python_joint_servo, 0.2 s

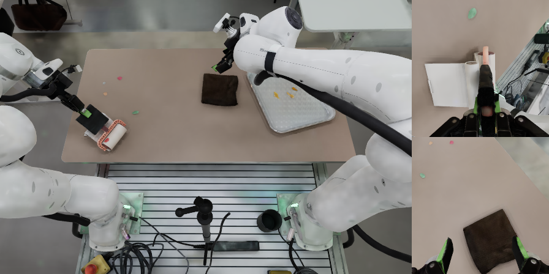R joints 46 -9 -11 -131 35 152 -52, 494 -38 219, 28 55 -79, 88 -47 -2, 87. L joints -5 -11 32 -134 -17 89 61, 317 465 135, -34 -58 -74, -35 -66 67, 20. Camera -164 10 971, 42 1 -91, 0 -100 -1
right.servo_j([0.802, -0.154, -0.195, -2.283, 0.615, 2.646, -0.907])
right.gripper.move(0.087)
left.servo_j([-0.082, -0.200, 0.560, -2.343, -0.292, 1.550, 1.059])
left.gripper.move(0.020)

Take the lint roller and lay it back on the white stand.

left.servo_j([-0.083, -0.200, 0.560, -2.344, -0.299, 1.554, 1.058])
left.gripper.move(0.000)
